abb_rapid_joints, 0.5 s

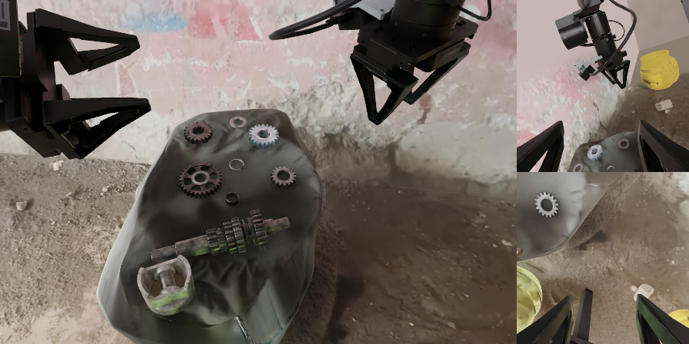R joints 22 105 93 -78 0 -14, 315 -181 146, -1 0 -100, 59 -81 0, 56. L joints -14 91 22 78 62 12, 273 89 209, 24 -97 7, -91 -25 -33, 67. Camera -22 -17 408, 66 -3 -75, -2 -100 2
T_ROB_R: MoveAbsJ [22.4,105.2,93.0,-78.0,0.0,-13.6], vmax, fine, tool0;
T_ROB_R: g_MoveTo 55.9;
T_ROB_L: MoveAbsJ [-13.9,90.6,21.7,77.6,61.9,11.6], vmax, fine, tool0;
T_ROB_L: g_MoveTo 66.9;

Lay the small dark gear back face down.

T_ROB_R: MoveAbsJ [20.9,101.9,91.6,-79.9,0.1,-16.4], vmax, fine, tool0;
T_ROB_R: g_MoveTo 57.2;
T_ROB_L: g_MoveTo 68.4;
